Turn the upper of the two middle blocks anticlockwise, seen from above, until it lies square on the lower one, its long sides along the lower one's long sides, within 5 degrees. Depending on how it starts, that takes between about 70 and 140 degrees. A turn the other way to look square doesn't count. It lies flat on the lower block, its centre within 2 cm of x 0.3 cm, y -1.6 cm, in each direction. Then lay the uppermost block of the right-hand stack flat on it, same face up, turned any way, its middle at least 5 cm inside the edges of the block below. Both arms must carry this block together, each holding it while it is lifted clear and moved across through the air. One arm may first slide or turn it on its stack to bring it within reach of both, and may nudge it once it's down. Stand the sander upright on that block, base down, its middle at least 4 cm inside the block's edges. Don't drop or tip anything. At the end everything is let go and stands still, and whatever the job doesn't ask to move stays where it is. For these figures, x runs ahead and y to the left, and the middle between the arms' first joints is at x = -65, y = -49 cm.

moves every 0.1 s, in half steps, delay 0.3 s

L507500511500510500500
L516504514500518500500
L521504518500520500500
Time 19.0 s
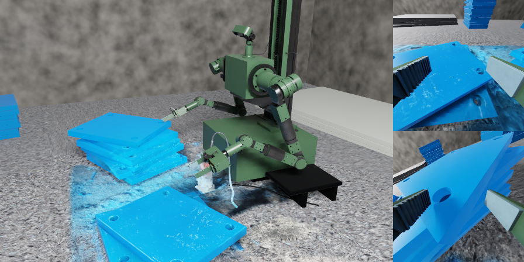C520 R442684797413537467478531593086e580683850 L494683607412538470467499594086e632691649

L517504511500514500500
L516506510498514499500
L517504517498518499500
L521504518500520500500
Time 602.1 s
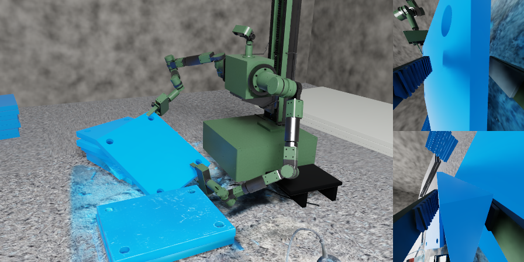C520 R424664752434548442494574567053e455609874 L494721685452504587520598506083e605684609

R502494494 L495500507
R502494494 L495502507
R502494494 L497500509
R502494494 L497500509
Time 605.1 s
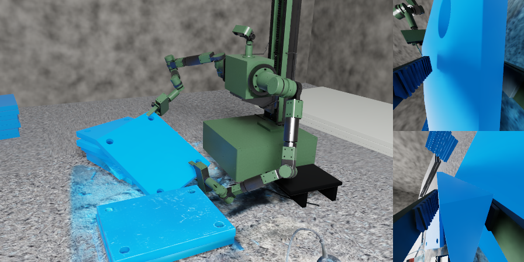C520 R424664752434548442494574567053e455609874 L492720690450503587519598508083e604685612

R499498497 L500494500
R499498497 L499494502
R501498498 L499494502
R501500498 L499492502
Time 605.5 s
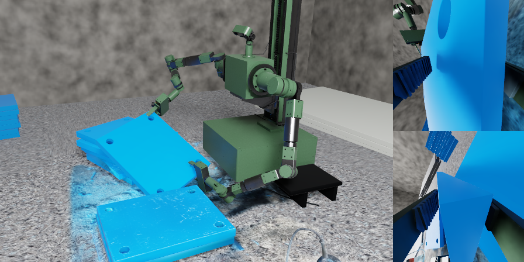C520 R424664752435548442494574567053e455609874 L492720691450504587519598506084e604685612

R501500498 L499492502
R500500500 L499492502
R500500500 L499490502
R500500500 L501490503
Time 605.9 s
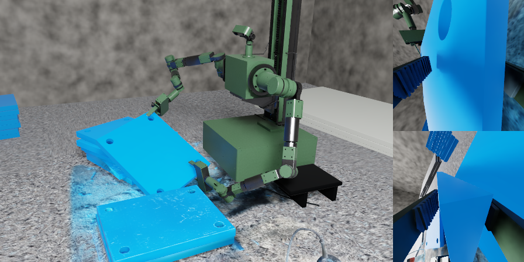C520 R424665752435547441494574567053e456609875 L492720691450505587519598506085e604685611

R497500501 L501490503
R497502501 L501488504
R497502501 L500488506
R497502501 L502488505502502501514
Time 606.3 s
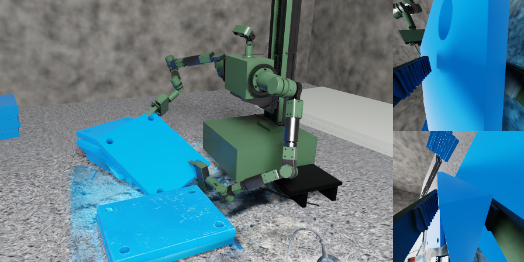C520 R424665753435547440493575566053e456609875 L492720691450506586520598505086e604685611

R497500501499498497490 L504488506
R496500501 L502488507
R493500502 L503488510
R495500502500498500490 L503488510
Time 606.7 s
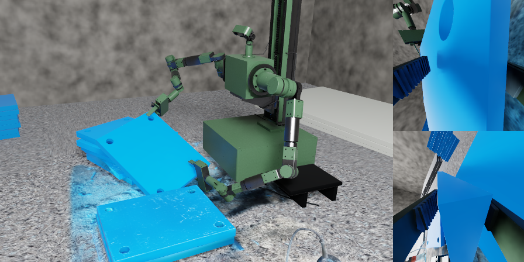C520 R424665752436547439493576565052e456609876 L492720691450506586519598504090e605685611

R495500502 L505488510503500499507
R492500504500498500490 L505486510
R493500502 L505488510
R493500502500498500490 L505488510
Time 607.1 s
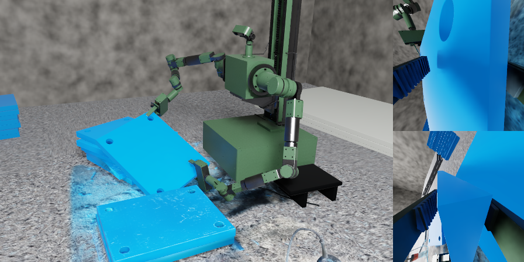C520 R423665753437547438493576564052e457608877 L492720691449507586519598504090e605685611

R492500504 L505486510503502497500
R492500504503498499490 L505484510
R495500502 L505486510
R495500502500498500490 L505486510
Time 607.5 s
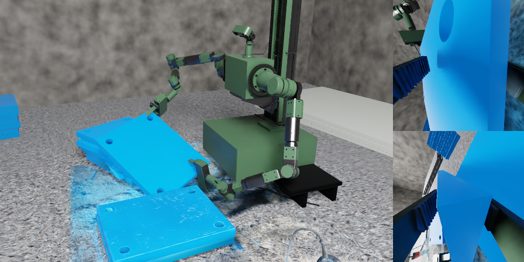C520 R422665753438547437493577564052e458607878 L492719692448508585520598503090e606685611

R497502501 L503488510
R497502501 L504490508
L504490506
L502490505
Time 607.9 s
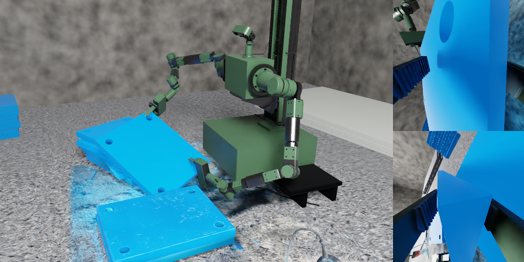C520 R421665753439547436493576564052e458606879 L492718693449508586521598504090e606684610

L502490505
L504490506
L504490506
L502488505
L502490505
L504490506
L502490505
L502490505
L504490506
L502490505
L502490505
L503490503
L504490506
R497500501 L504488506
L504488508
R498500499500498500490 L503488510
R496500501 L503488510505500498500
R495498502 L503486510
R495500502501498498490 L504486512
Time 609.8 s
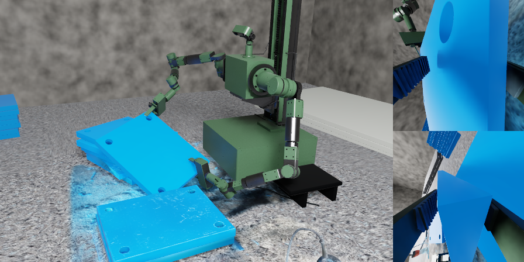C520 R421665753440547436492576564052e458606880 L492718694449508586521598503090e606685610

R493500502 L504486512
R493498502498498499490 L504484512
R493500502499496497490 L503484514
R490500503 L503484514
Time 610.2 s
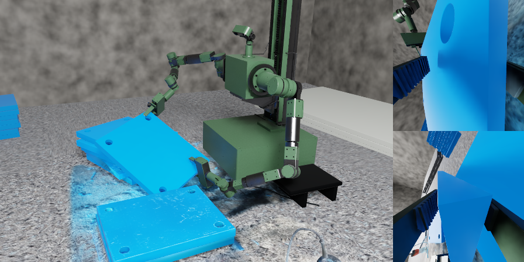C520 R419665753441548435491576565052e458604880 L493717696449507585522598505090e607685611

R490498503 L503484514
R493500502498498499490 L503484514504500499500
R491500501499496497490 L502482513
R490500503 L501482515
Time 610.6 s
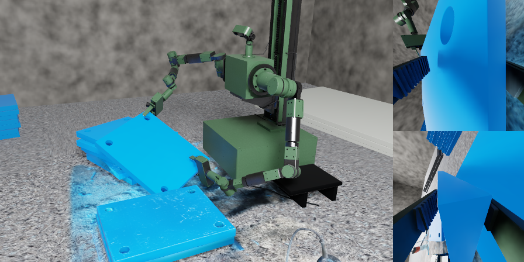C520 R418665753442548434490576564052e459603881 L494717697449508586523597504090e607685611

R492498504499498497490 L501482515
R490498503499496497490 L501484515
R489498502 L500484517502500501500
R493500502 L500486513
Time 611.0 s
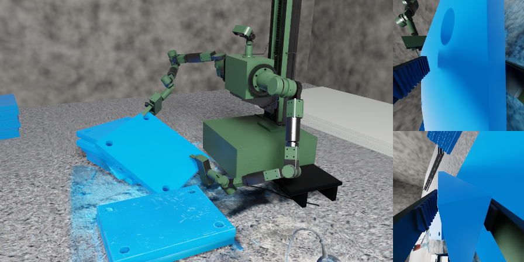C520 R416664754445548432489576564051e459601882 L494716700449508585524597506090e607685612

R495500502500498500490 L500486513
R493500502 L499486515504500501500
R493498502501498498490 L500486513
R493498502 L500486513
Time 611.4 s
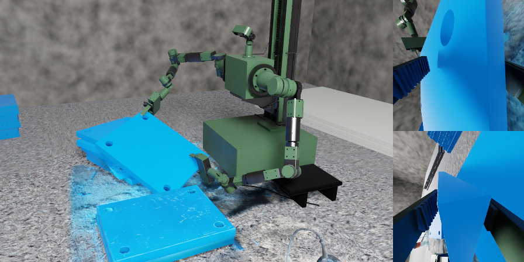C520 R414664754446549431487576563051e459599882 L494715702448508585525597505090e607685613

R493498502499498497490 L500488513
R493500502 L500488513
R493500502498498499490 L498486510502500501500
R495500502 L498486510
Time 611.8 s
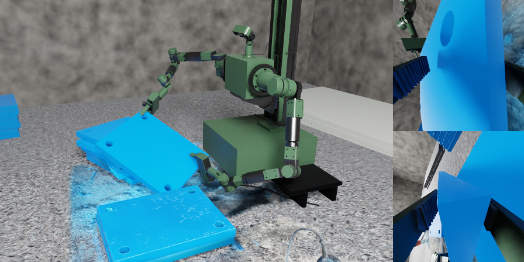C520 R413664754448549430486576564051e459597882 L494715705448508585525597506090e607686614

R495500502 L500486513
R496500501501498498490 L500486513
R496500501 L501486509
R496498501 L499486508504500501500
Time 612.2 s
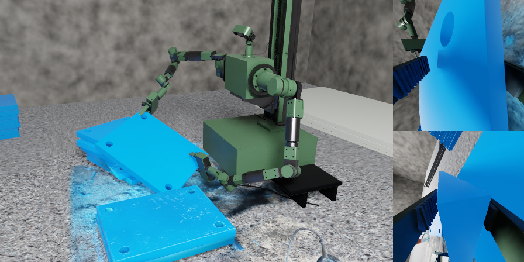C520 R412664754449549429485576563051e459596883 L494715706448508585525597506090e607686614

R495500502 L498488510
R496500501499498497490 L501488509
L500486506
R497500501 L499486508
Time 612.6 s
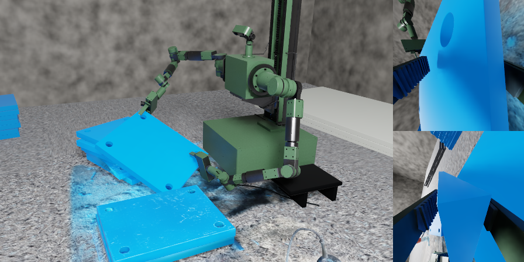C520 R411663754450549429484576563051e459595882 L494715708447508585525596507090e607687615

R497500503 L499488508
R497500501 L500488506
L501488504
L501488504
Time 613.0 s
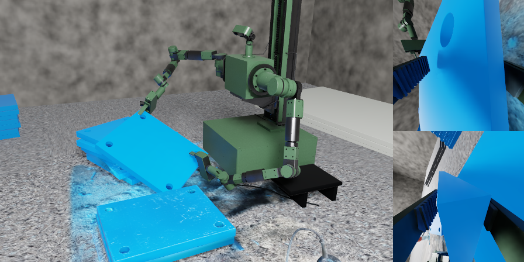C520 R410663754451549428484576563051e459594882 L493715708447508584526596507090e607687616

L501486504
L501488503
L501488504
L501486504
L499486502
L499488502
L501488504
L501486504
L501488503
L501488504
L501488504
L501488504
R500500500500498500490 L501486504
R497500501 L500486506
R496498499 L498488510
R494500500502498501490 L498486512504500499500
R494500500502496501490 L500486513
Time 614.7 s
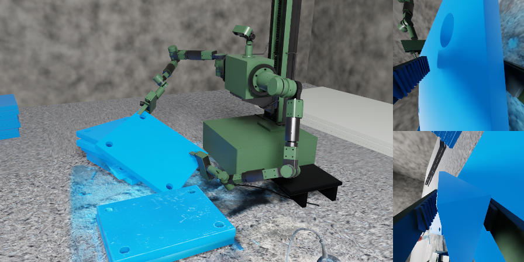C520 R410663754452549428484576563051e459593882 L493715709447508584526596507090e607687616

R492498499 L499486515
R491498501500496500490 L499488515
R491498501500494500490 L498486516
R489498500 L497486520
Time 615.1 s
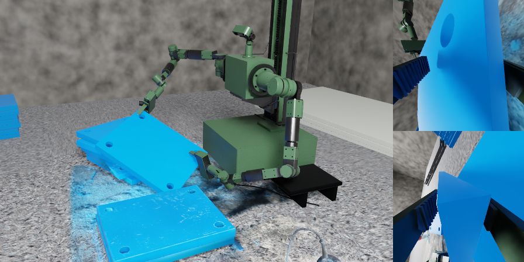C520 R409663754452550427483576563051e459591881 L493714711447508584526596508090e606687617

R487498500500494500490 L497486520503500499500
R489498500500494500490 L498486518
R491496501 L500486513
R493498502501496503490 L500486513
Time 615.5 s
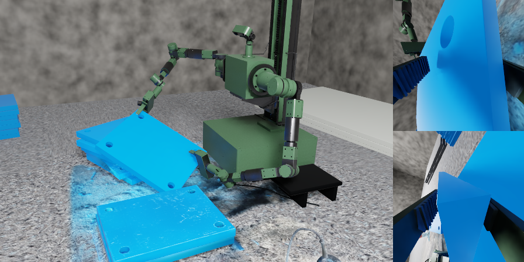C520 R407663754455550426482576562051e458587880 L493714714446508584527596508090e606688619

R492498499 L499486515
R492496499502496501490 L499486515
R494498500e495474485 L497486514504500499500
R492496499501496503490 L497486514
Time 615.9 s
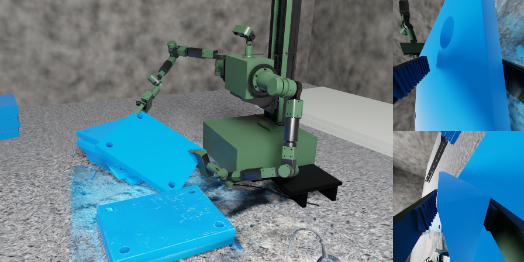C520 R405663754457550425481576562051e458584878 L492714716446508584527596508090e605688620

R492498499 L498488512
R494498500501496503490 L498486510
R494498500 L498486510
R493498502500496500490 L498486512
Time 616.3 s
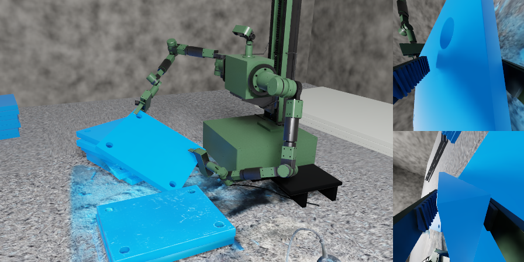C520 R404662754458550425479576562051e457580876 L492714718446508584528595509090e605689621

R493498502 L498486512
R496498501 L499488508
R496498501501496503490 L499488508
R494498500 L498486510504500501500
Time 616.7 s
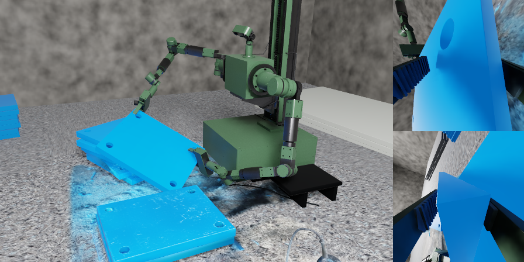C520 R403662754459550424479576561051e456577874 L492714720446508584528595509090e604689622

R496498501 L499486508
R496498501 L499488508
R496498501502496501490 L499488508
R496498501 L500486506
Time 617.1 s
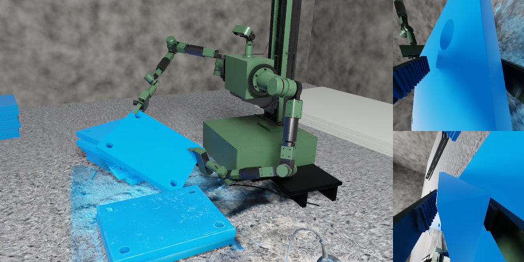C520 R402662754460550423478576561051e456575873 L491714721446508584528595510090e604689623

R496498501 L500486506
L501488504
L499488504
L499488502
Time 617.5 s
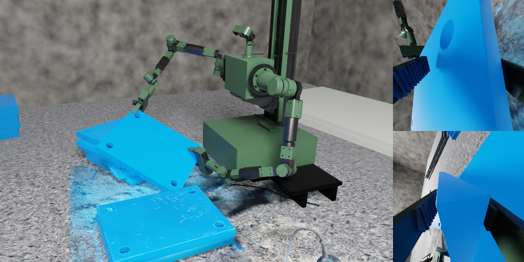C520 R402662754461551423478576561051e455573871 L491713721446507584529595510090e604689623

L501488503
L501488504
L499488504
L499488502
L501488503
L501488503
L499486502
L501488503
L501488503
L499488504
L499488504
L501488503
R499502502 L501486503
L501486503
R499502502497500501490 L501488503
R499504502 L501488503
R499508504498500499490 L501488503
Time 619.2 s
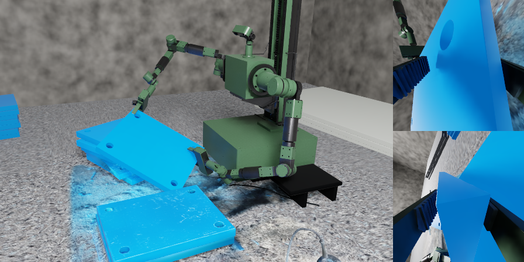C520 R401662754462551423478576561051e455574871 L491713722446507584529595510090e604690623

R497506503497498497490 L501486503
R497508503 L501486503
R497508503496500499490 L501486503
R497508503 L501486503
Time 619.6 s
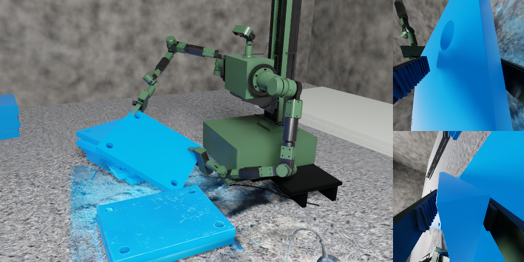C520 R401663754462549422477577560050e455576872 L491713722446507584528595510090e604689623

R498510506496500499490 L501488503501500504500
R499508504 L501488503
R497508503497500497490 L501488503
R497508503 L501486503501502504500
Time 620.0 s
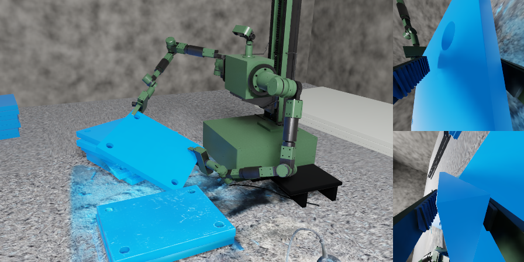C520 R400665755463548420477578558050e455577873 L492713722445507583528596510090e604689623

R499508504 L503486503
R499508504496500499490 L503488503
R499508504 L501492503499502504500
R497510503497500497490 L501490503
